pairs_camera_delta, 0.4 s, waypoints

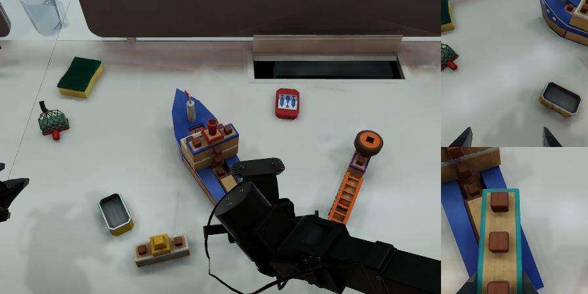R 56 105 679, -6 -15 99, 99 -10 5, 31. L -321 44 618, 40 -17 90, 86 42 -30, 51. Camera 719, 0 -57 -82

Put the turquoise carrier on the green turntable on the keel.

R: position x=+3 y=+10 z=+12 rotation rx=-0.3 ry=+1.1 rz=+0.3 grip=-31 | L: position x=+0 y=+0 z=+0 grip=+1
